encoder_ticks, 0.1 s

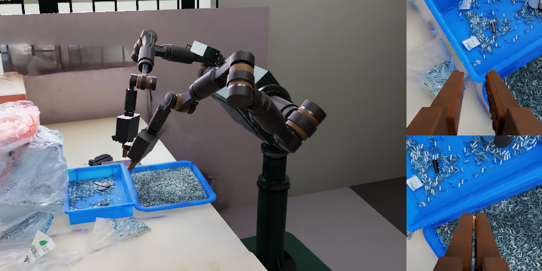R joints 54 100 149 69 108 -57 -74, 638 -32 165, 18 9 -98, -53 -83 -17, 1. L joints -86 71 42 -114 -98 35 -50, 657 163 197, 41 -28 -87, -61 -80 -3, 14. Base. Head 0 62. Camera 981 1605 840, -35 -87 -34, -93 38 0
2664,3187,3741,2828,3278,1396,1208,1,1073,2855,2530,752,933,2441,1483,14,0,0,2048,2048,2754

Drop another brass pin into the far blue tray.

2650,3190,3729,2813,3273,1420,1202,0,1073,2855,2530,752,933,2441,1483,14,0,0,2048,2048,2754
